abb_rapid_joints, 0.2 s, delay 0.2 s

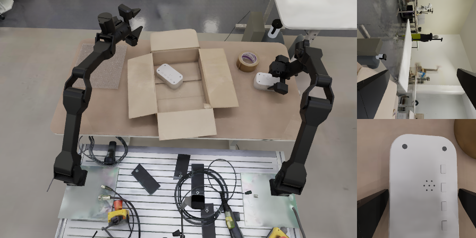R joints -11 141 122 -63 -24 -94, 509 -437 40, 19 38 -91, 98 -13 16, 85. L joints -10 148 129 14 25 -88, 692 206 224, 81 -58 -7, 6 -4 100, 86. Camera -152 -21 904, 44 3 -90, 5 -100 -1
T_ROB_R: MoveAbsJ [-11.0,141.1,121.8,-63.5,-24.0,-93.8], vmax, fine, tool0;
T_ROB_R: g_MoveTo 84.9;
T_ROB_L: MoveAbsJ [-10.4,147.8,129.0,14.2,25.2,-88.4], vmax, fine, tool0;
T_ROB_L: g_MoveTo 86.0;

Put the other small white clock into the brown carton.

T_ROB_R: MoveAbsJ [-10.7,141.6,121.3,-62.3,-24.0,-93.6], vmax, fine, tool0;
T_ROB_R: g_MoveTo 71.4;
T_ROB_L: MoveAbsJ [-10.2,147.8,129.1,14.2,25.3,-88.2], vmax, fine, tool0;
